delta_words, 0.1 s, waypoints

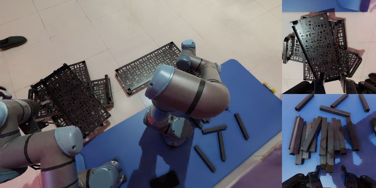R 347 892 442, 27 86 -42, -85 1 -53, 45. L -423 581 190, -25 89 38, -86 -3 -50, 36. Camera 1003, 0 92 40, 100 0 0

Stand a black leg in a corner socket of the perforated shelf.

R right 21 down 66 near 33 tipleft 1 open 1 L open 1
